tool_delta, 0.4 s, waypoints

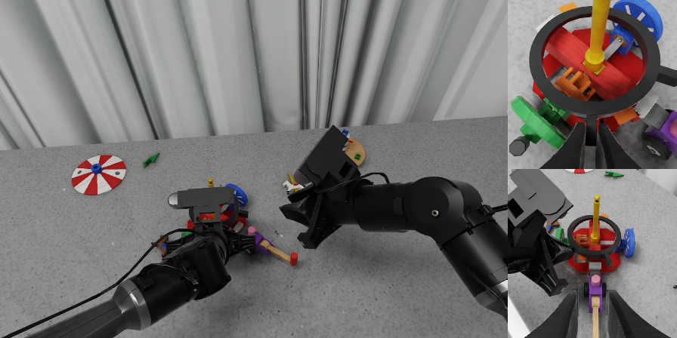R 59 440 316, -64 65 41, 55 0 84, 19. L -73 584 348, -5 77 63, 100 -1 8, 7. Camera 654, 0 75 66, 100 0 0

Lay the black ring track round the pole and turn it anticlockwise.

R500500500500500500501 L498501503499501501493
